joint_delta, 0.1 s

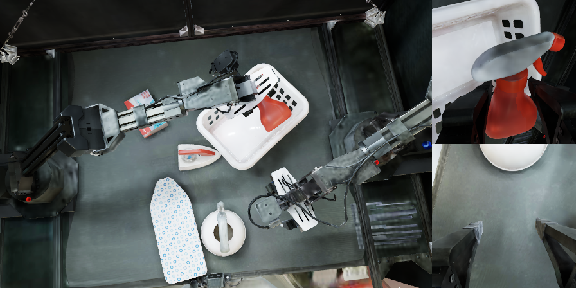R joints 26 -13 43 1 34 6, -155 -172 101, -19 36 -91, 93 35 -6, 63. L joints 9 45 -52 12 71 -111, 127 -168 166, 26 -41 -87, 39 -78 49, 44. Camera -194 -23 1018, 24 -2 -97, -11 -99 -1

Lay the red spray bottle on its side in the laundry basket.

L506476591511406489456
